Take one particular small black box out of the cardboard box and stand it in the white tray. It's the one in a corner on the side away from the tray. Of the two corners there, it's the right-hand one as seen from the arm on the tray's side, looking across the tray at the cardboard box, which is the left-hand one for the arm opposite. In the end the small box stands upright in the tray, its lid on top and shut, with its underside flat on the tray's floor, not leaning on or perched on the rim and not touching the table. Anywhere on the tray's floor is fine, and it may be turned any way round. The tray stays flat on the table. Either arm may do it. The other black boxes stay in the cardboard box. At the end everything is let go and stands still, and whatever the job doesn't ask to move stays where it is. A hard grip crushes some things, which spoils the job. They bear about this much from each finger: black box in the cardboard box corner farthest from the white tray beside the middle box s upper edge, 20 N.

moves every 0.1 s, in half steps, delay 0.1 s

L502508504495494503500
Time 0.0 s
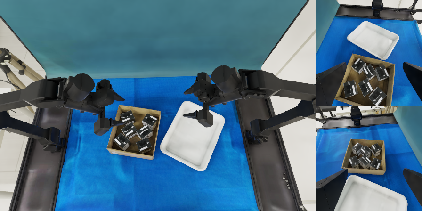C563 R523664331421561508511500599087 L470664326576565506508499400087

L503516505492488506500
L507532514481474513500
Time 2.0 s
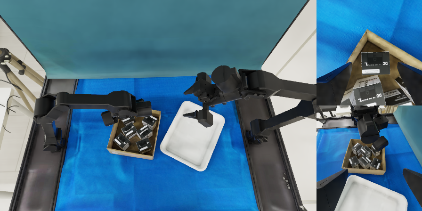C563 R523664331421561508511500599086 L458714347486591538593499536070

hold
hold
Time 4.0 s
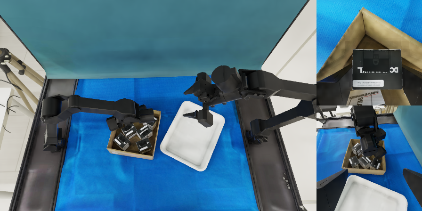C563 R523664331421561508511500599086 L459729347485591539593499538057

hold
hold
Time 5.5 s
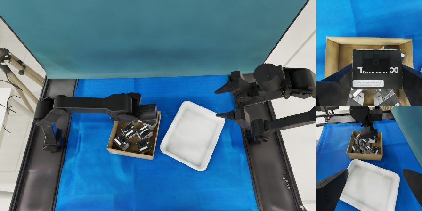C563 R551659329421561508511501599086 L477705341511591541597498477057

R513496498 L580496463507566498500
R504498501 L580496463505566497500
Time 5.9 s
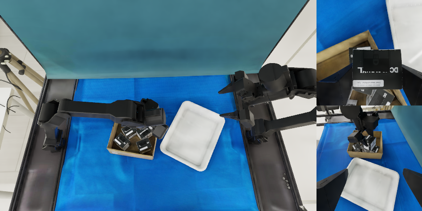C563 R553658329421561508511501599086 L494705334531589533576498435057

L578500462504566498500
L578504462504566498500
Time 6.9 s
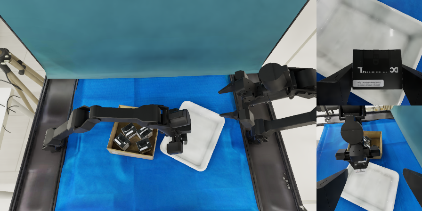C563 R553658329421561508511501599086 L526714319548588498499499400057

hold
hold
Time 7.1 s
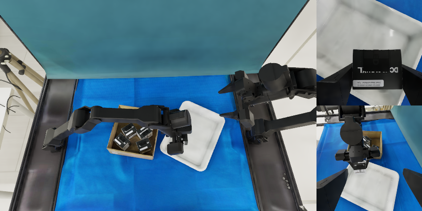C563 R553658329421561508511501599086 L527714319548588498499499400057

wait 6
L506516500
L511528499500500503500
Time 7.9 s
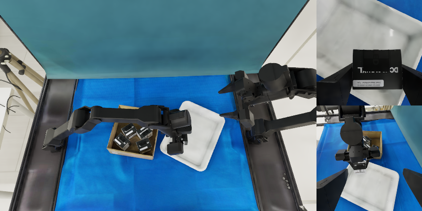C563 R553658329421561508511501599086 L527715319548587498499499400057

L513544501500500506500
L513550501502500507500
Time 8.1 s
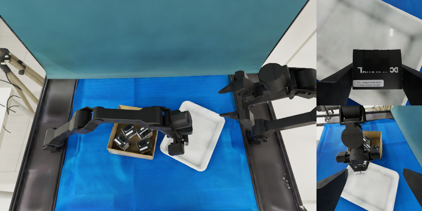C563 R553658329421561508511501599086 L528718319547588498499499400057

L511544502500500506500
L509538502
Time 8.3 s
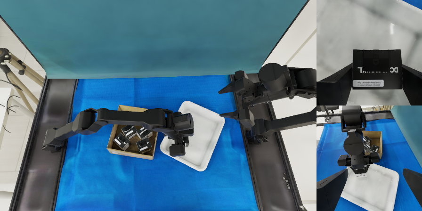C563 R553658329421561508511501599086 L529723319545589498499499400057

L506526502
L503518500500500503500
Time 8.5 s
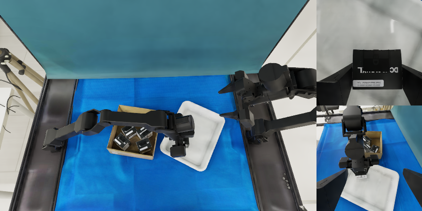C563 R553658329421561508511501599086 L530726319544590498499499400057

L500512500
L500508500
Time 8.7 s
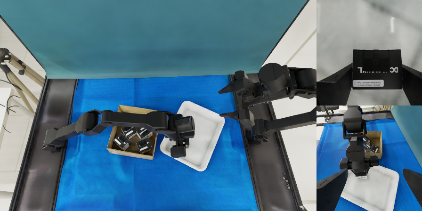C563 R553658329421561508511501599086 L530728319543590498499499400057

L500504503
hold
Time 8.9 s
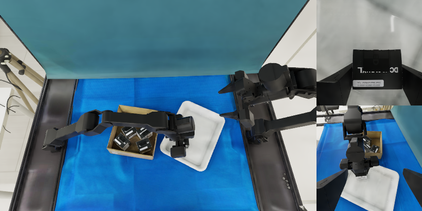C563 R553658329421561508511501599086 L530729319543590498499499400057

hold
hold
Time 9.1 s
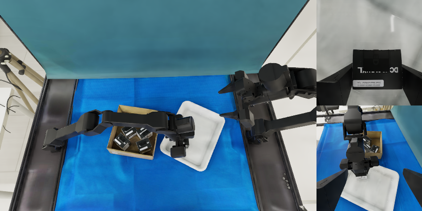C563 R553658329421561508511501599086 L530729319543590498499499400057

L502498501500500500514
L500500500500500500513
L498502499500500500508
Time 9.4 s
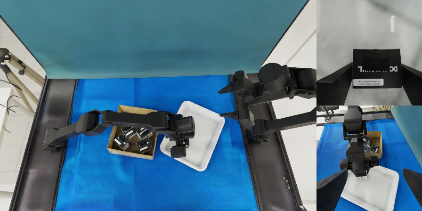C563 R553658329421561508511501599086 L530729319543590498499499400067

hold
hold
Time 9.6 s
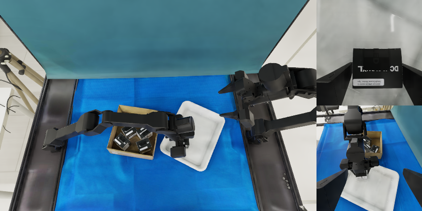C563 R553658329421561508511501599086 L530729319543590498499499400068

hold
hold
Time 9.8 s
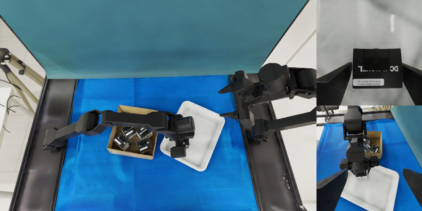C563 R553658329421561508511501599086 L530729319543590498499499400069

hold
L494486500500500500507
L486472498500500500507
L473444500500500500508
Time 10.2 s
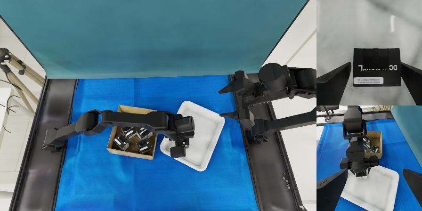C563 R553658329421561508511501599086 L529727319543590498499499400075

L463426500
L457416500
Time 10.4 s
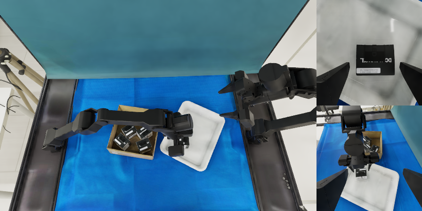C563 R553658329421561508511501599086 L526721319543590498499499400078

L455416500
L463438500
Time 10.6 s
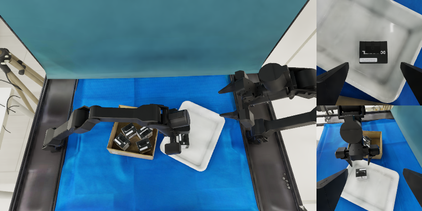C563 R553658329421561508511501599086 L523714319544590498499499400080

L474456499
L489480501
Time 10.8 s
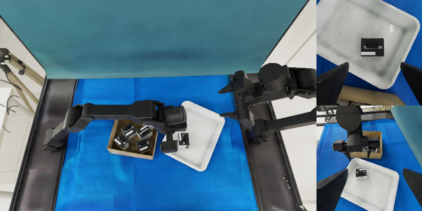C563 R553658329421561508511501599086 L519706318544590498499499400080

L496494499
hold
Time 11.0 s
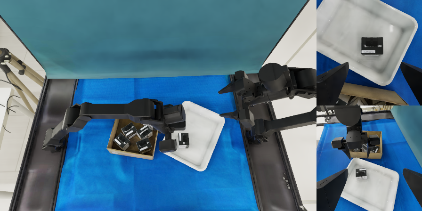C563 R553658329421561508511501599086 L518704318544590498499499400080

hold
hold
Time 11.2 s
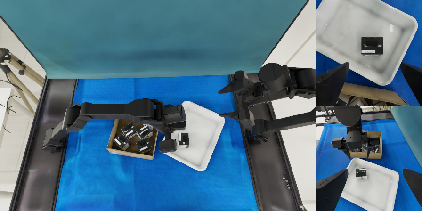C563 R553658329421561508511501599086 L518704318543590498499499400080

hold
hold
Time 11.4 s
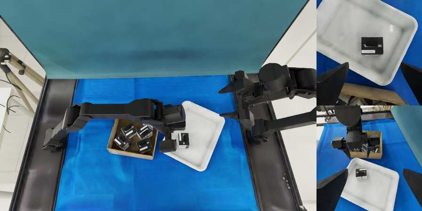C563 R553658329421561508511501599086 L518704318543590498499499400080

hold
hold
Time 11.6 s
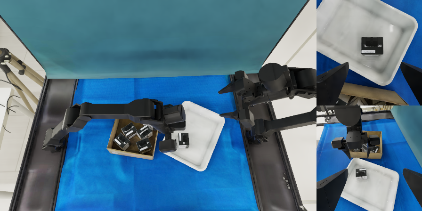C563 R553658329421561508511501599086 L518704318543590498499499400080

hold
hold
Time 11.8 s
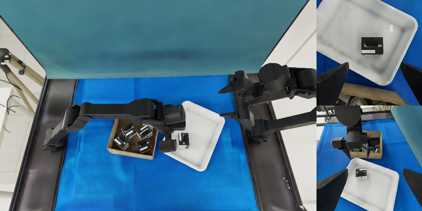C563 R553658329421561508511501599086 L518704318543590498499499400080

hold
hold
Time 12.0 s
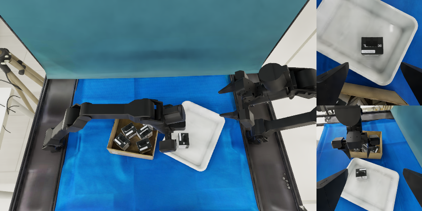C563 R553658329421561508511501599086 L518704318543590498499499400080

hold
hold
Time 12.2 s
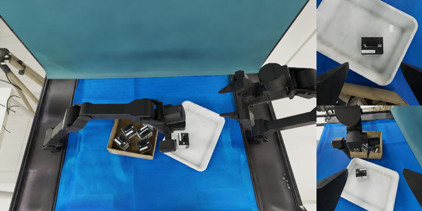C563 R553658329421561508511501599086 L518704318543590498499499400080

hold
hold
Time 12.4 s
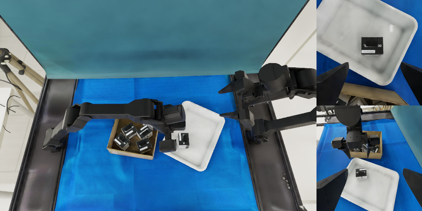C563 R553658329421561508511501599086 L518704318543590498499499400080

done
